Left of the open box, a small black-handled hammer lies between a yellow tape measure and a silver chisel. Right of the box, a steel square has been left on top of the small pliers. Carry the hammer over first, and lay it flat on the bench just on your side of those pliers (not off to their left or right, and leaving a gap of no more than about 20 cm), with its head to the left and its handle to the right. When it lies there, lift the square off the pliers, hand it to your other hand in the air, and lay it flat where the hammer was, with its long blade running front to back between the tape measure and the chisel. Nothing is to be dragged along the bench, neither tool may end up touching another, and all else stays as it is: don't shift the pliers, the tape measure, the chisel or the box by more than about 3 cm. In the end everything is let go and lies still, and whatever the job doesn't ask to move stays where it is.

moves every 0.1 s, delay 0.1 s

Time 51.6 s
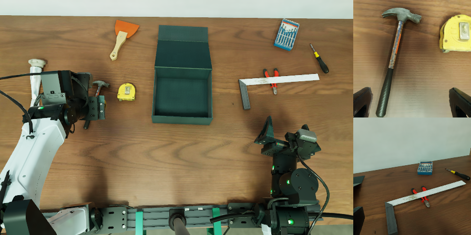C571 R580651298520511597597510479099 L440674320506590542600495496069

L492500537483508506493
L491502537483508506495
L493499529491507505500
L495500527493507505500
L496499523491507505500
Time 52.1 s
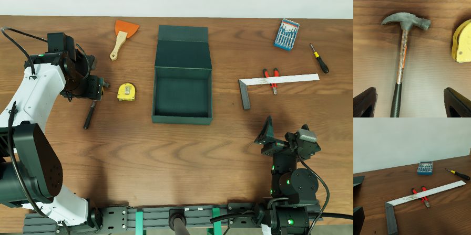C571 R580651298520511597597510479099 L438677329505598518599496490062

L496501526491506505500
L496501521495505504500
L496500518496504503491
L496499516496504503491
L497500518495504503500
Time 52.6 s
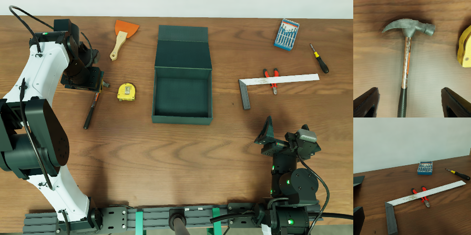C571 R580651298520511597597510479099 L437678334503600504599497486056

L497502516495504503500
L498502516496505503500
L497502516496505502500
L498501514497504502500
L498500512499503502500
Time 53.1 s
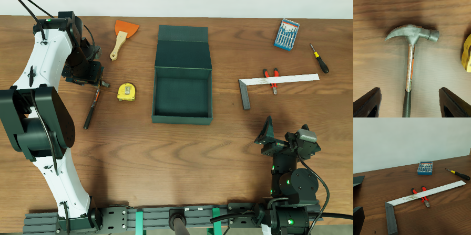C571 R580651298520511597597510479099 L436679337502600494599497484054

L499499508501503502500
L500498507502502501500
L500499507
L500499507
L500499506
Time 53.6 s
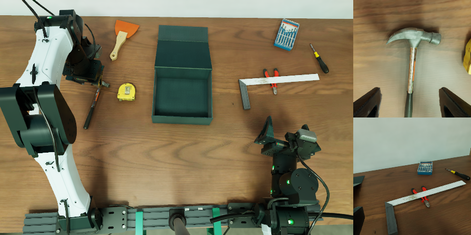C571 R580651298520511597597510479099 L435679338501600493598498483054

L500500504
L500501502
hold
hold
hold
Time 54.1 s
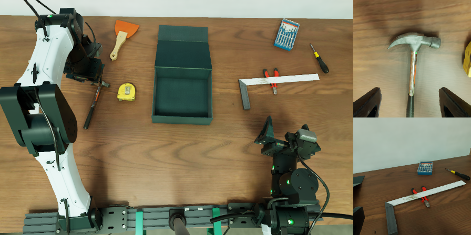C571 R580651298520511597597510479099 L435679340500600494598499482054

hold
L501514498494501501491
L502525496490502502491
L503531494488502503495
L502528494491501502495
L500519497495500502500
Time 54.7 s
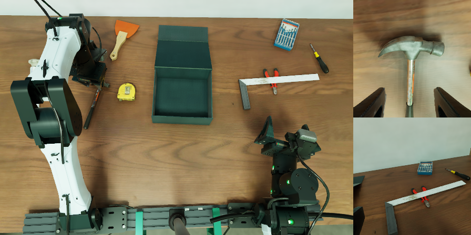C571 R580651298520511597597510479099 L437688339498599483598498479043

L498513499
L498512500499500501500
L499511499498500501500
L500512498
L500512498
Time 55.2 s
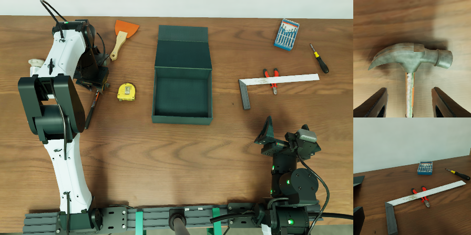C571 R580651298520511597597510479099 L436692338497598480598498479041

L500510499
L500511498498499501500
L500510495497499500500
L500509495
L500504497
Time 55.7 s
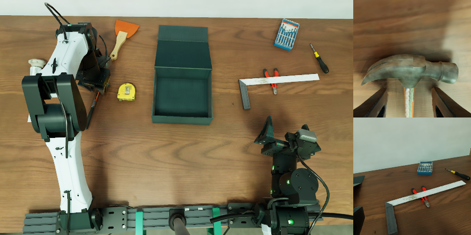C571 R580651298520511597597510479099 L436696338497598480598499478041

L500502498
L500502498
L500502498
L500502498
L500502497
L500502497
L500502497
L500501498
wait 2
L500500499500500500460
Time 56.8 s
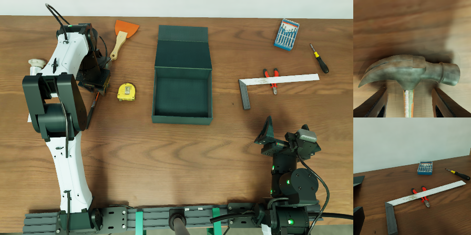C571 R580651298520511597597510479099 L436696338497598479598498479041

L500499499500500500460
L500499499500500500484
L501499499500500500493
L501499499500500500492
L501499499500500500492
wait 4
R498500500500500504500 L500486498500499499492
R497501500500501507500 L500473497
R496501500499502511493 L506460496502496497492
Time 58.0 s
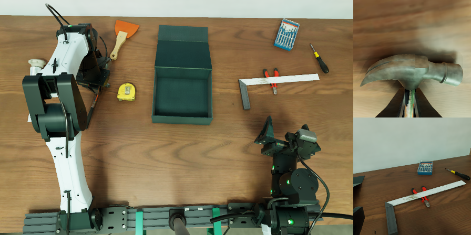C571 R580651298520511597597511479099 L436696337496597477598499479008

R495501500499503514493 L512449500507494495492
R496499499499504515500 L517438505511492494492
R499493498501504512500 L514446506511494495492
R500490498502505512500 L521455500511492493492
R499490499502504513500 L529463494510490491492
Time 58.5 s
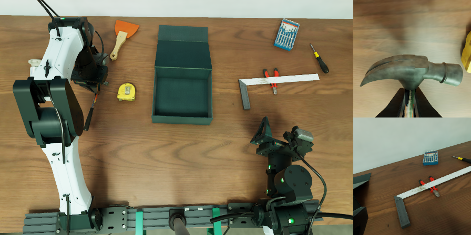C571 R577654298518517597595523478093 L439684334502598478599495485008

R497491499501504515500 L537463488510488489492
R497491499501504516491 L541461488511487488492
R496491499502504517491 L542460488511485487492
R496491499502505517500 L540462487510485487492
R496491499501505517500 L541465486510484486492
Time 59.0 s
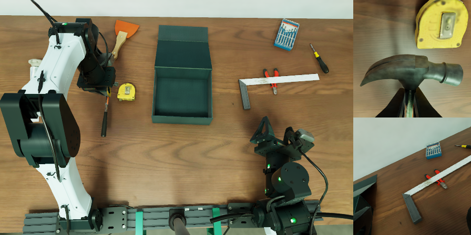C571 R575654298517521596589539475084 L452676327515598488599485498008

R497491499501505517500 L543467486510484486492
R498490499502505516500 L541468486508485486492
R496491500502505517491 L542469487508485486492
R495491500501505518491 L543472488508484485492
R496491500501504517500 L539474488507485486492
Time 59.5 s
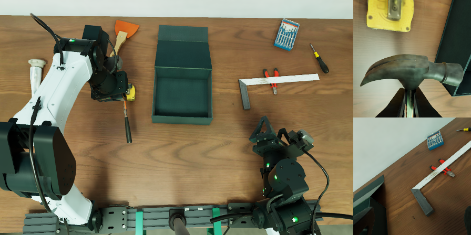C571 R572655298516526595579554472078 L467669321528596502595472512008

R496490500502505517500 L541475487507484485492
R494491500502504518500 L543477489507483484492
R494492500502504516500 L538478489506485486492
R495491500502504517491 L539480489505484485492
R494491500501505518491 L540482490506483484492
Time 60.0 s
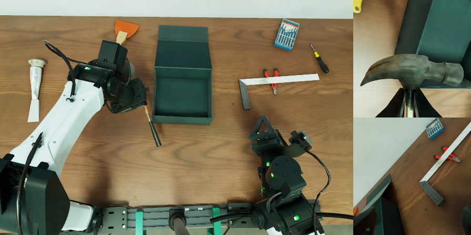C571 R570655298514530595566568469073 L483665317540590518587456524008

R495491500501504516500 L535483490504485486492
R494491501501504517500 L535484489503484486492
R494491500501504517500 L537484493505483486492
R494491501501503515500 L532485493505484488492
R493491501502503516491 L531485495504483488492
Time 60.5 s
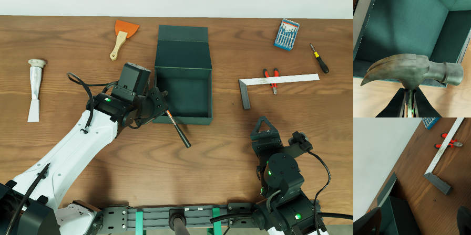C571 R568655298511533594550579466067 L499664313551580532574440532008

R492492501501503518491 L533485499506481487492
R491492500501502516500 L529485500506483489492
R490492501501502517500 L529487501505482488492
R489492501501502518500 L531486505507480488492
R491493501500502516500 L527486506506482489492
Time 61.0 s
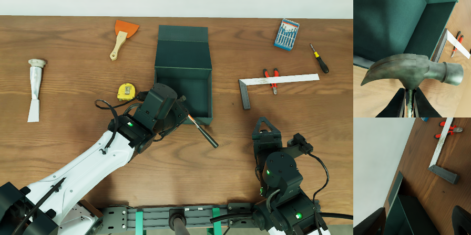C571 R566655297509535593533587464059 L515663310556569546558428537008

R490493501500501517492 L527492507505481489492
R489493501500501518492 L530497510505481489492
R489492501501501516500 L528497510505482491492
R489493501500501516495 L528496512505482490492
R489493501500501516495 L529490516507481489492
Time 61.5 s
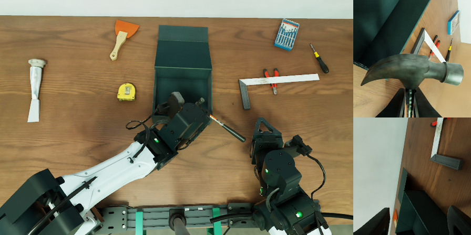C571 R564656298505537593515591463050 L529664310555558560541419541008

R489492501500501516500 L531486517507482488492
R491492501501500512500 L522481517506486491492
R492492500501500510495 L520475518507487490492
R492492500501499509495 L520472518508488490492
R492492500500499509500 L523474516508490490492
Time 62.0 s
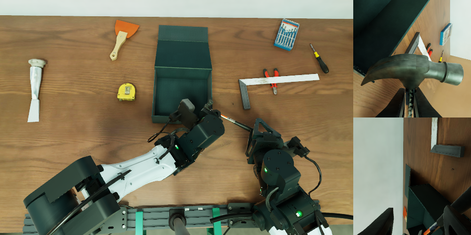C571 R562656298502538592501593462043 L538667312550552570529415543008

R493492501500499508500 L520477514507491491492
R493492501501499507500 L517477513507492492492
R494492501501500506500 L516477513506493493492
R495492501501500505500 L516476512506493493492
R495492501501500505500 L517476512506494492492
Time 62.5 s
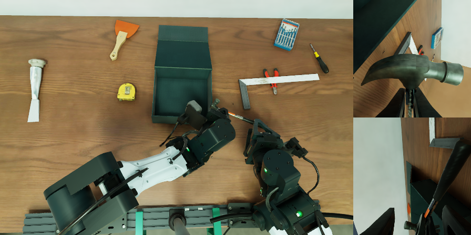C571 R560656297499539592493592461042 L543667313547547575522412542008

R495492501501500505500 L517476511506494492492
R495492501501499504500 L514477511505495493492
R495492501501499503500 L511477510505496494492
R496492501 L509476510505496495492
R496492501 L509476509505497495492
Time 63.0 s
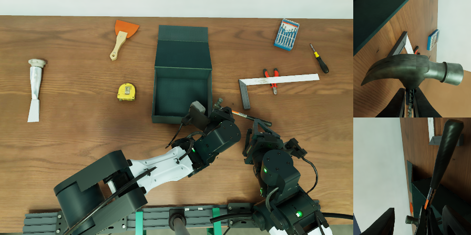C571 R560656297498538592489592462042 L545667314545544577518410541008

R497493501 L509477509504497495492
R497495501 L509478508504498495492
R498498500 L507482506503498496492
L504490503502499498492
L502495502
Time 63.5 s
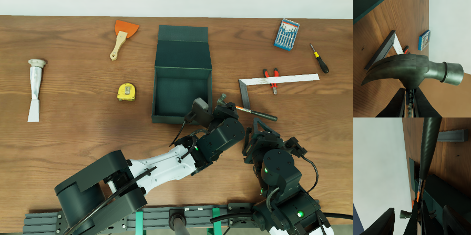C571 R559654298497538593489592462042 L547662316545540580514409538008

L501498501
hold
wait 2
R499505512500500500494
R498510521500501501494
R497517523
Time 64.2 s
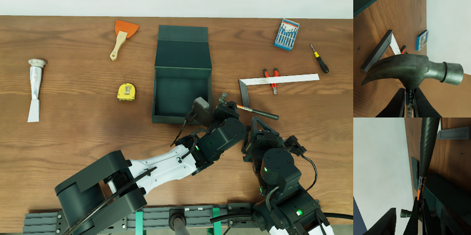C571 R558653300496535593487593464038 L547661316545539580513408538008

R498524518496500498500
R500524509496499498500
R503524506496499497500
R504521506497499497500
R503520507497499497500
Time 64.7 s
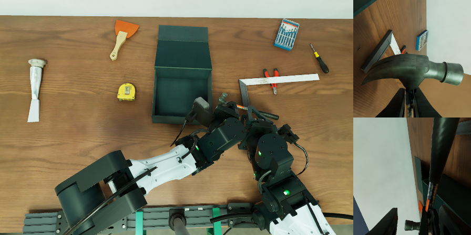C571 R556654308496534594485593465037 L547661316545539580513408538008

R503521505496499496500
R503520504496499497500
R504519504497500497500
R504518504498500497500
R504517502497500497500
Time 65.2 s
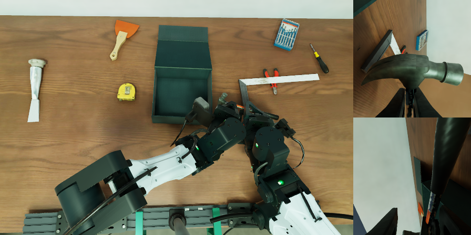C571 R556657312496535594485592465037 L547661316545539580513408538008

R505517498497500497500
R506514497498500497500
R506512496498500497500
R506513496497500497500
R505513496497499497500
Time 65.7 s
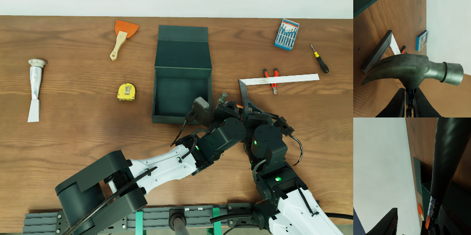C571 R556658313496535593485592464037 L547661316545539580513408538008

R504511496498499498500
R502507497
R500502499
hold
hold
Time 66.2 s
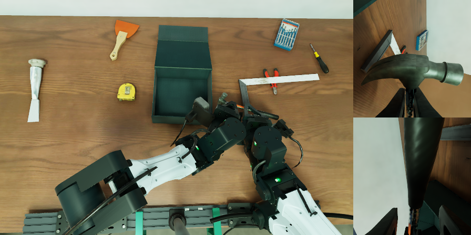C571 R557661312496538592488591461037 L548661316545539580513408538008

hold
R501498501500500500463
R501497501500500500463
R500497501500500500487
R500498501500500500493
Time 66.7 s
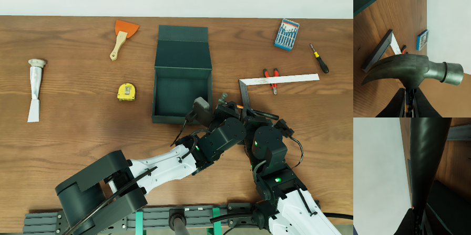C571 R557661312496538592488592462008 L548661316545540580513408538008

R500498501500500500493
R500498501500500500493
hold
R500498501
R500498501
R500498501
R500498501
R500497501
R500497501
R500497501
R500498501
R500498500
hold
L499500500500500500528
L499499500500500500528
L499500500500500500519
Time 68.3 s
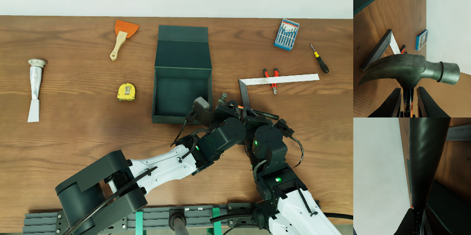C571 R557662312496539592488591461008 L548661316545539580513408537034

R500497501
R500497501
R500497501
R500498501 L492495488
R500498501 L484489476
R500498501 L476485466499500501500
R500498501 L479491472
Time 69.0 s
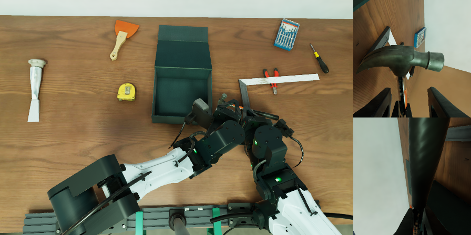C571 R557662312496539592489591461008 L546658312547538580513408537034

R500498501 L470497483495500506500
L459504490491502510500
L457503491490504510500
R504501500497500501493 L457498496490506509500
R507503500494499501493 L457503496488509512500
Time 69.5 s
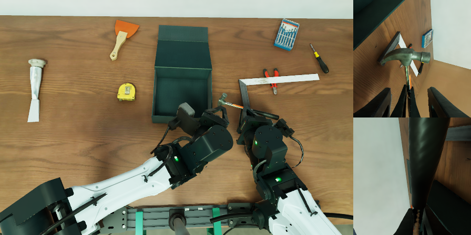C571 R557661312496539592488591461008 L534652306545548575522412543034

R507504500493498501493 L463507496489509512500
R507507499489495502493 L465504495489511511500
R510509499485492502493 L465502495488512512500
R508508499486491502493 L469496497490511509500
R505507500487489503493 L472488499491511507500
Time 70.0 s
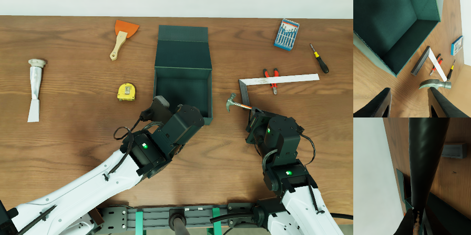C571 R566663312498553585485584447008 L514653305539569560543428555034

R505510499485488503493 L469489498490512509500
R505509499486489503493 L471491499491511508500
R504508499486488503493 L471490500492512508500
R506508498485488503493 L468491499490513509500
R506508499487489503493 L470491499491512508500
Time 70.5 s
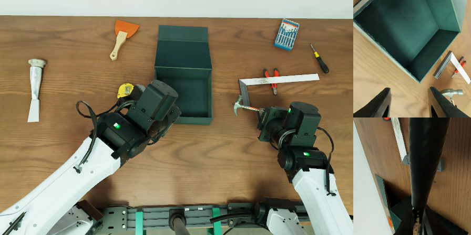C571 R572667312490571570486569429008 L498651305533584544558445560034

R508509499485489503493 L486493500496510504500
R511510498482488504493 L498500499498507502500
R516512499481488504493 L501505498497504501500
R517511500481487504493 L499505499497502501500
R516511499481487504493 L499505499497501501500
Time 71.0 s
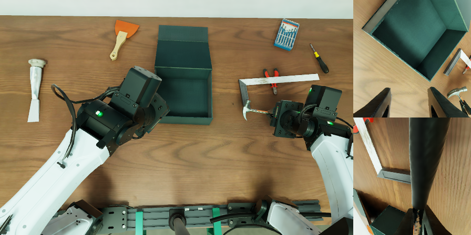C571 R580671312483585550488548413008 L495648305534585541564448556034

R517512499481487504493 L499505500497500501500
R518514499481488504493 L499504500
R519517498480488505493 L499503500
R521525497480489504493
R521530496482490503493
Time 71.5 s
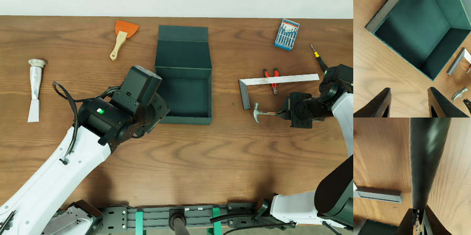C571 R590676314473594521496521402008 L494649305533586538565450557034

R516527493485492502493
R510524491488493502493
R506522492492495501493
R503521492493496501493
R501520491493497502493
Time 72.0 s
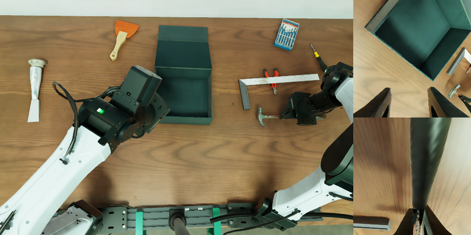C571 R596686314470595505503506400008 L494649305533586538565450557034

R502517492494498502493
R502515494495498501493
R501513494496498501493
R500513494496498501493
R500513494496498501493
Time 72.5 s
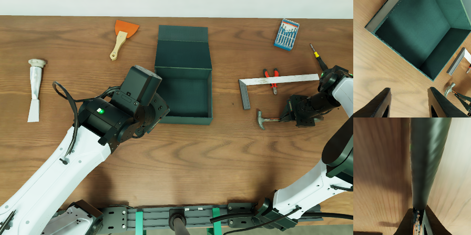C571 R598691313470595501505503400008 L494649305533586538565450557034

R500513493495499501493
R499510493496499501493
R498507493496499502493
R498505494497499502493
R497505493497499502493
